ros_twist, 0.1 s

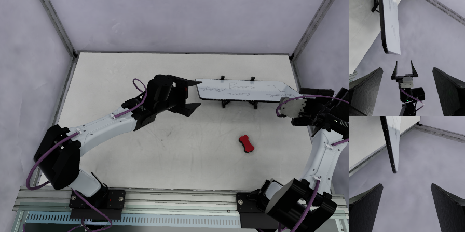R 303 -455 247, 81 1 -58, 58 -4 81, 77. L 322 -49 259, 64 -64 -42, 55 0 83, 78. Camera -174 14 960, 50 2 -87, 2 -100 0

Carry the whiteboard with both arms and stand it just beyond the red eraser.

right_twist: {linear: {x: -0.004, y: -0.004, z: -0.012}, angular: {x: 0.04, y: 0.01, z: -0.02}}
right_gripper: {position: 0.079}
left_twist: {linear: {x: 0.003, y: -0.002, z: -0.013}, angular: {x: 0.01, y: 0.03, z: 0.01}}
left_gripper: {position: 0.078}
